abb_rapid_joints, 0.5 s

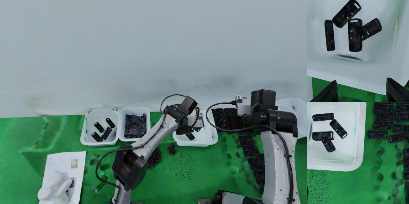R joints -13 76 99 -84 -6 -10, 274 -273 306, 49 1 -87, -1 -100 -1, 98. L joints -43 111 106 -59 1 46, 340 -91 182, 31 -31 -90, -95 -6 -31, 49. Camera -55 77 884, 62 -2 -78, -4 -100 -1
T_ROB_R: MoveAbsJ [-12.7,76.2,98.6,-83.6,-6.3,-10.4], vmax, fine, tool0;
T_ROB_R: g_MoveTo 97.9;
T_ROB_L: MoveAbsJ [-43.4,110.5,105.6,-59.2,0.5,46.1], vmax, fine, tool0;
T_ROB_L: g_MoveTo 49.1;

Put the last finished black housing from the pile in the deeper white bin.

Stop;
